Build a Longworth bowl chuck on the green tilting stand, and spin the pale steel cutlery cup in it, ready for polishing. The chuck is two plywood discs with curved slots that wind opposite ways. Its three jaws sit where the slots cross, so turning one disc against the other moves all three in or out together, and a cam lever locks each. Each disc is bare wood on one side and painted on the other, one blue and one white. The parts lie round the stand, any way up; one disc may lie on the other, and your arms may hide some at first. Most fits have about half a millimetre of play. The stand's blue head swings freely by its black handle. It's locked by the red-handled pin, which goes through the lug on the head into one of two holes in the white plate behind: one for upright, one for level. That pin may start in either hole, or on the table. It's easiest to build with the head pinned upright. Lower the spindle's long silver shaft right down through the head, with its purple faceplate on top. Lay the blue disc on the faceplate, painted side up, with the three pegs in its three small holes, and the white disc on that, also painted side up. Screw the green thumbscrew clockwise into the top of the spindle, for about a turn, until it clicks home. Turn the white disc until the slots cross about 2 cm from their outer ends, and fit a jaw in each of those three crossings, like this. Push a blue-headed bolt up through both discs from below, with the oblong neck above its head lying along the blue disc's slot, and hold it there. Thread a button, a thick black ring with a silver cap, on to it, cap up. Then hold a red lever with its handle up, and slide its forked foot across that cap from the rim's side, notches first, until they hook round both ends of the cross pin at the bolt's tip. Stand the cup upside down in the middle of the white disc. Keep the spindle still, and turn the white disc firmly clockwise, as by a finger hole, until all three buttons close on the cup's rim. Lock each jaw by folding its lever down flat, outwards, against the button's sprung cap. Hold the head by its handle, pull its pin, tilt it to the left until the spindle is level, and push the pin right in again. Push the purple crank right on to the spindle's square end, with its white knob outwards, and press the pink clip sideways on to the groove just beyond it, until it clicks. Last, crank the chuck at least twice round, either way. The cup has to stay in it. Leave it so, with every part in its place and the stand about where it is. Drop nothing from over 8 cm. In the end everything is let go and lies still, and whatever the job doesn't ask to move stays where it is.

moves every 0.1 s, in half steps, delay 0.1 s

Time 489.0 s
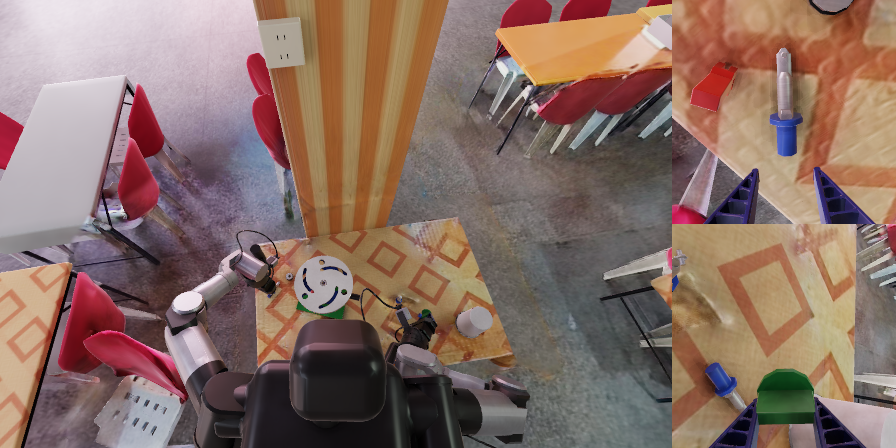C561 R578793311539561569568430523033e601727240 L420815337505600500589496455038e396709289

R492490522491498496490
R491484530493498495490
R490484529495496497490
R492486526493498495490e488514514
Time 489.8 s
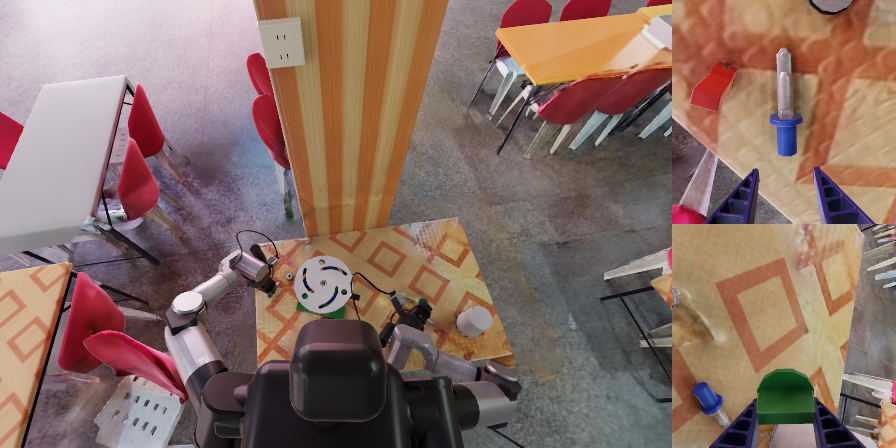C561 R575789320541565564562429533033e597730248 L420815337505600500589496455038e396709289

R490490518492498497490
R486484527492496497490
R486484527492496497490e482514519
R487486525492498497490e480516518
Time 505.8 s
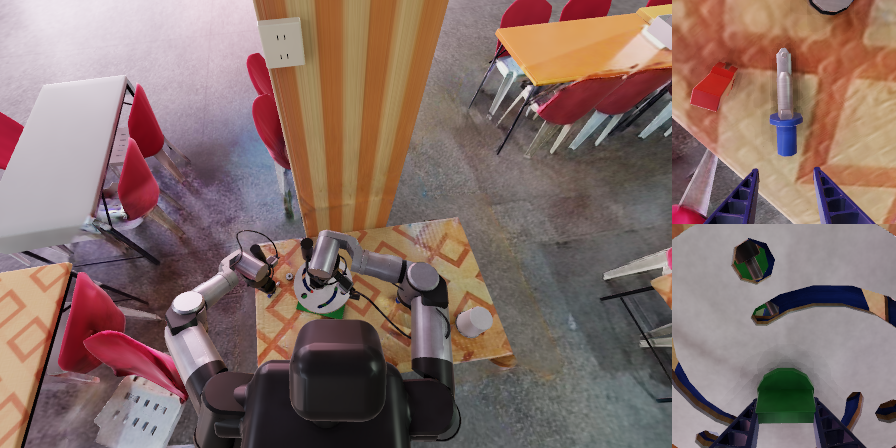C561 R481767333498600501428499431033e547695307 L420815337505600500589496455038e396709289

R500500500497594501490
R497500501500552500490
R498500499500510500490
hold
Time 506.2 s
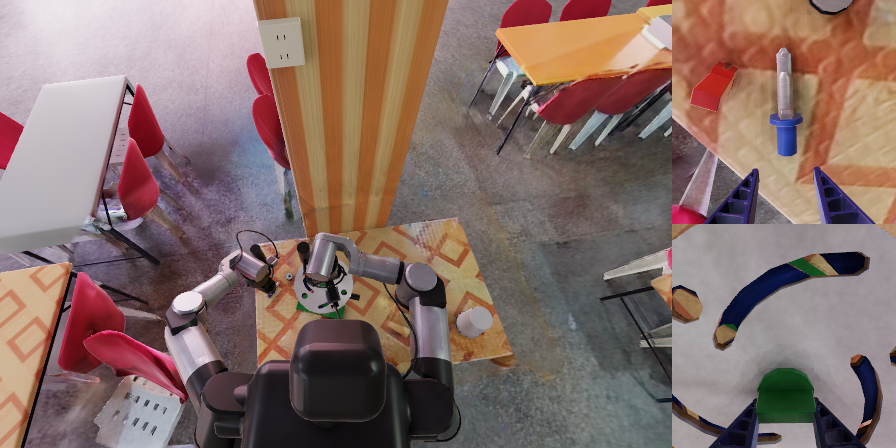C561 R481767333499600501406499466033e546696307 L420815337505600500589496455038e396709289

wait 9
R502500501500500500515
R502500501500500500515
R500500500500500500512
hold
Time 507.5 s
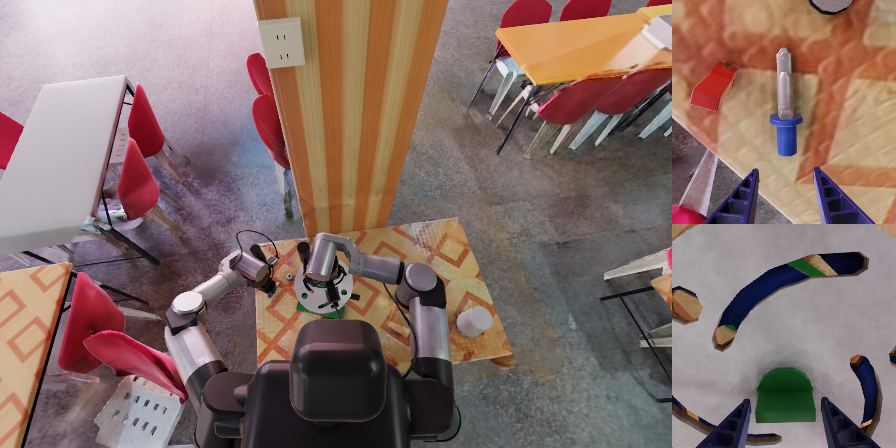C561 R481767333498600501406499466047e546696307 L420815337505600500589496455038e396709289

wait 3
R501500503
hold
R501500503501454498500
R500500500501410498500
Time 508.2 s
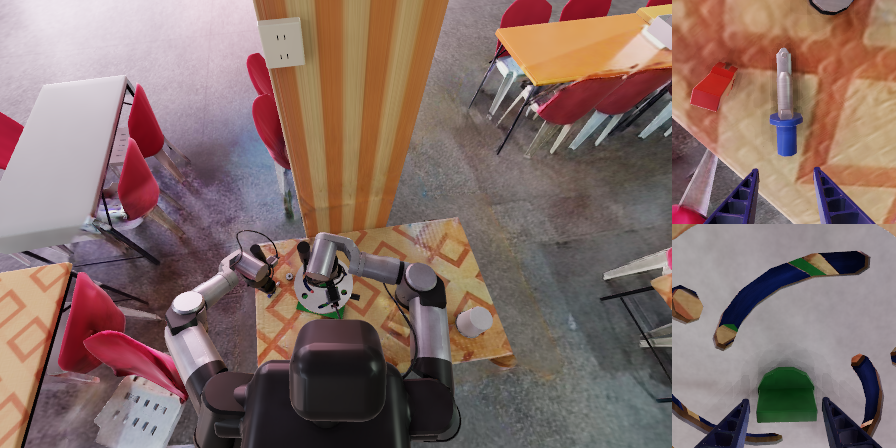C561 R481767333499600500418499443047e547695307 L420815337505600500589496455038e396709289

R503500502503402499500
R502500504503402499500
R501500503501402498500
R501500503501400498500
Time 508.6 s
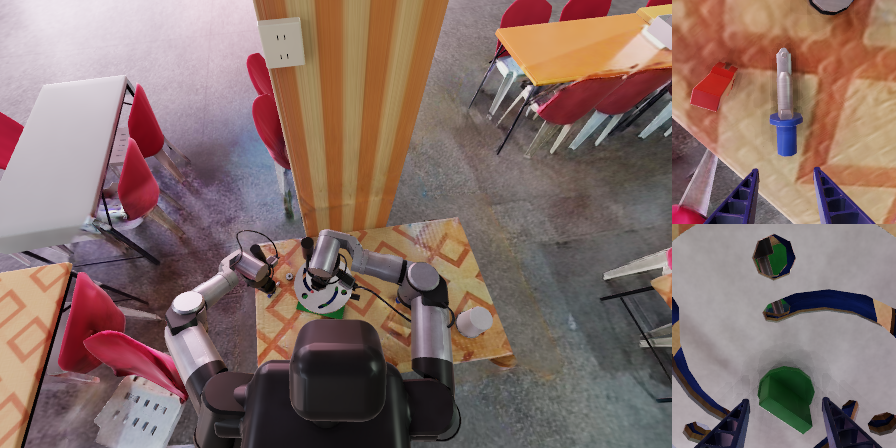C561 R482766333499600501482501402047e547694307 L420815337505600500589496455038e396709289

R500500500501400498500
R500500500501402498500
R499502502501402498500
R501502503501400498500
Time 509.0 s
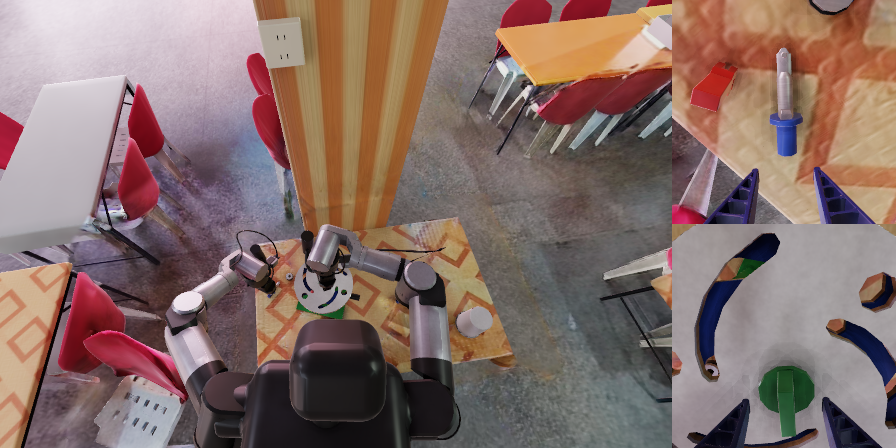C561 R481766333499600501548502412047e544693307 L420815337505600500589496455038e396709289

R502500501501400498500
R502500501503402499500e481504499
R502500501503400499500e481504499
R498500499501402498500
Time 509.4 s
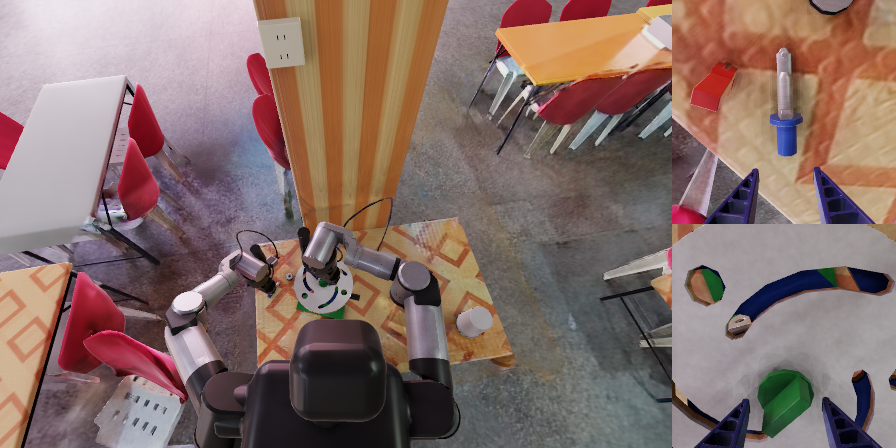C561 R482767333498600502596502472047e541693307 L420815337505600500589496455038e396709289

R499500502502400497500
R500500500502400497500
R502500501501446498460
R500502500500490500460
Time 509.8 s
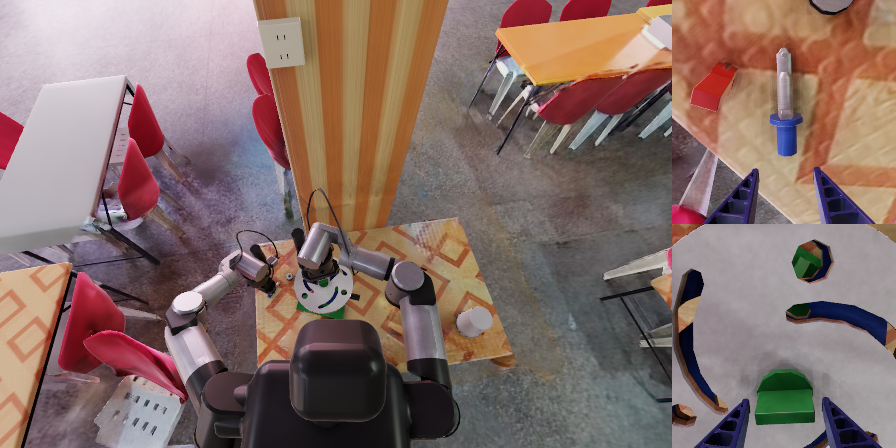C561 R481766333498600502594501534033e538692307 L420815337505600500589496455038e396709289

R501502498500500500468
R501502498500500500467
R502502501500500500467
hold
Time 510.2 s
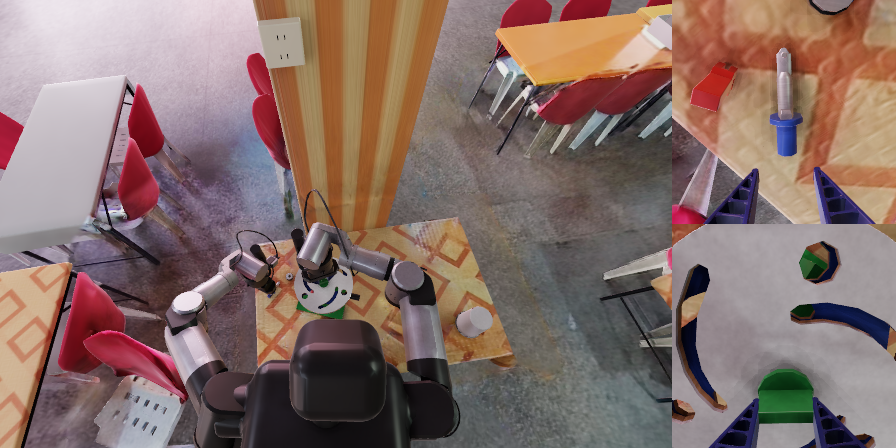C561 R481766333498600502594501534033e538692307 L420815337505600500589496455038e396709289

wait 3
R501502498500542500490
R501500498499584502490
R500500500498592503490
R500504500498592503490
R500504500499592502490
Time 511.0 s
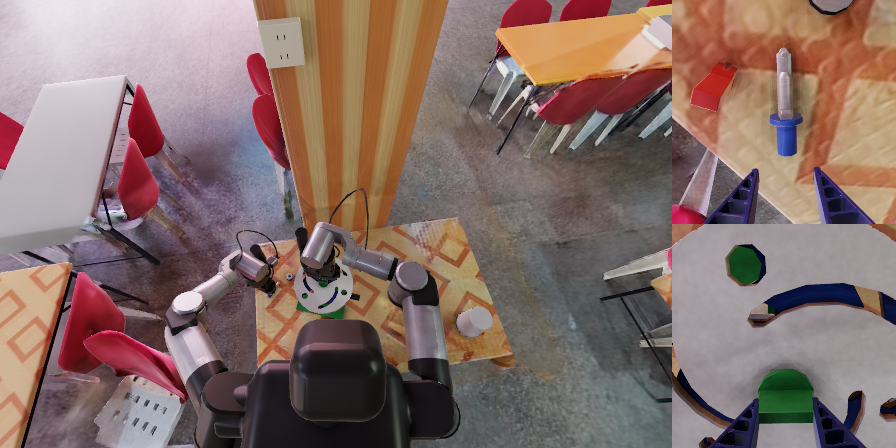C561 R482767333498600502594503467033e541693307 L420815337505600500589496455038e396709289

R498502499499592502490
R498500499501592503490
R500500500501592503490
R500498500499592504490
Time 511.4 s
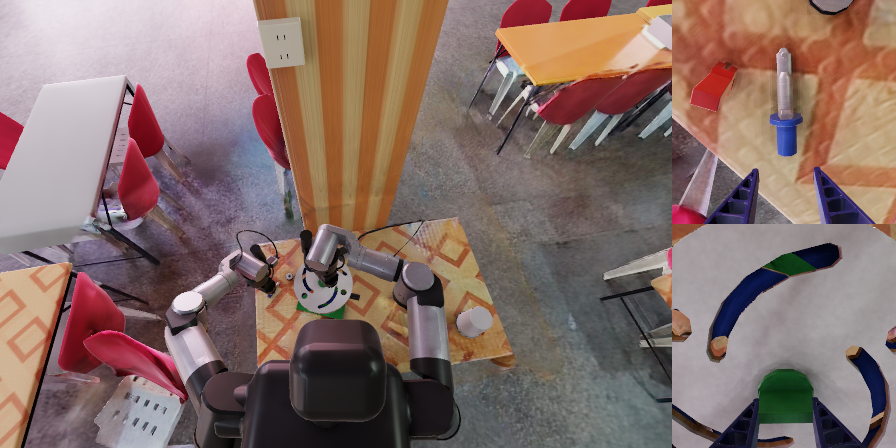C561 R482767333499600503549503413033e545695307 L420815337505600500589496455038e396709289

R500498500499592504490
R497498501499592502490
R497498501499592502490
R499496502501592503490
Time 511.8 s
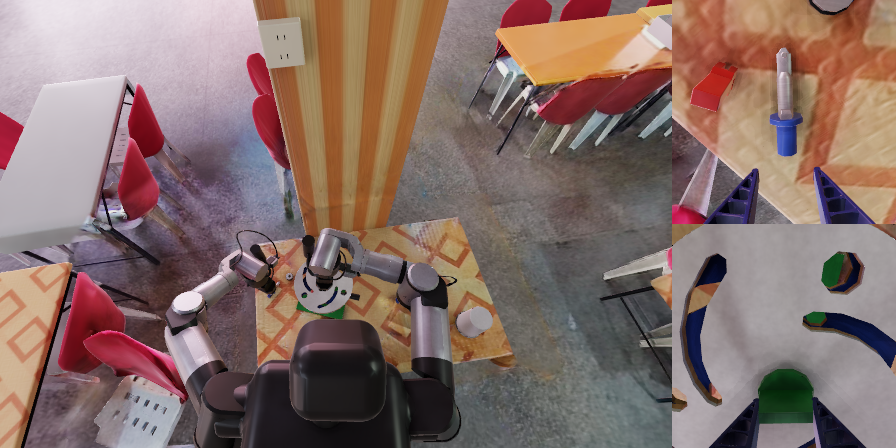C561 R482767333499600502478502402033e547696307 L420815337505600500589496455038e396709289

R499496502501592503490
R498500503501592503490
R498502503501592503490
R498500503502592501490
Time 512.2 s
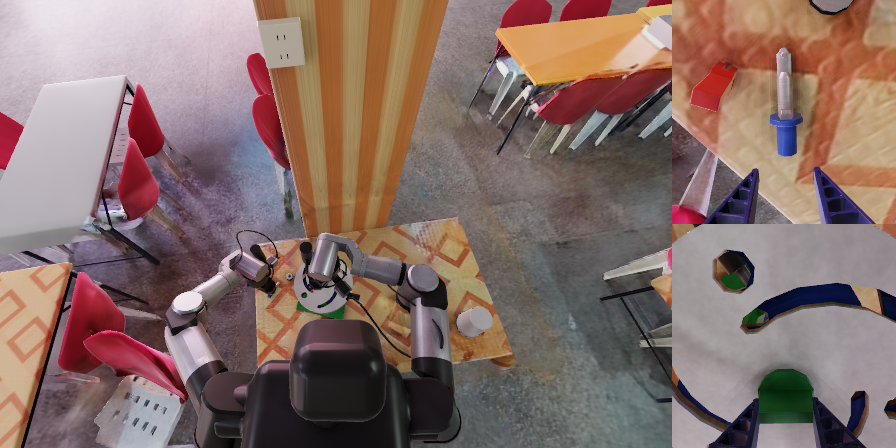C561 R482767332499600502419500441033e547699306 L420815337505600500589496455038e396709289

R501500503502592501490
R502498504502550501490
R501498503499512502490
R501496506
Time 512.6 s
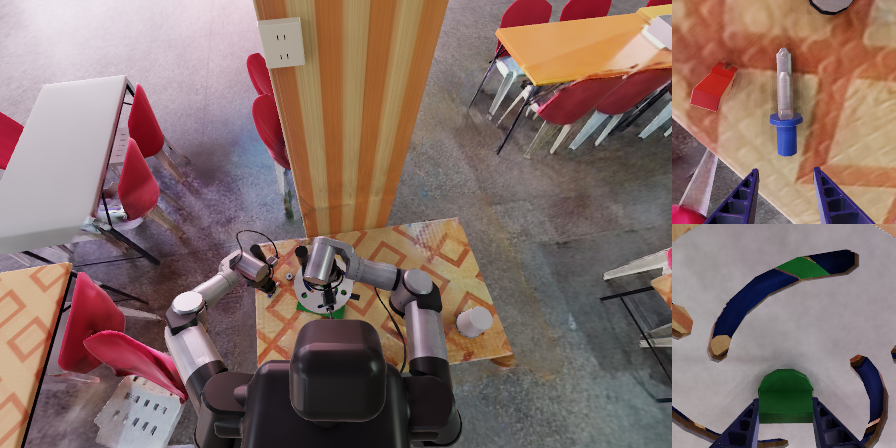C561 R482768332499600502403500477033e544704305 L420815337505600500589496455038e396709289

R499496504
R500500500
hold
hold
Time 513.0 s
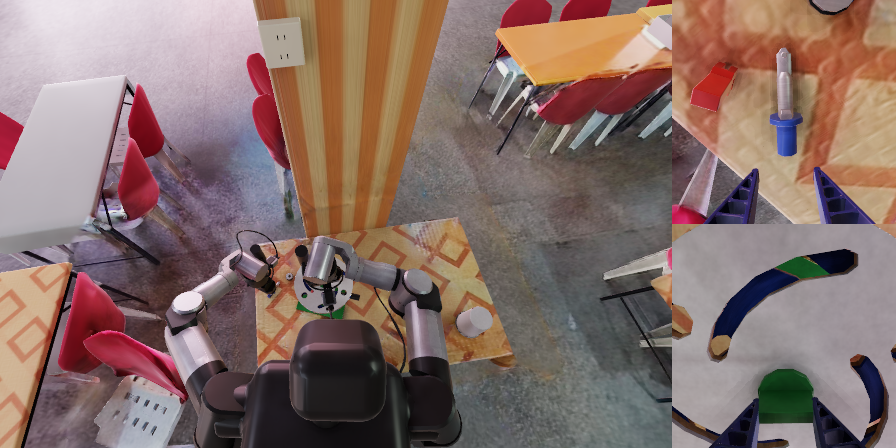C561 R481768332499600503403500477033e544704305 L420815337505600500589496455038e396709289

hold
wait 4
R500500500500500500515
R500500500500500500515
R500500500498500499512
